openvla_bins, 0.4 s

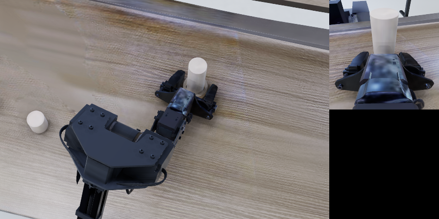R 52 -40 901, 41 -65 64, 90 40 -17, 50. Camera 836, 0 -38 -93

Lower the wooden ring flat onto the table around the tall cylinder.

120 130 93 127 128 128 255
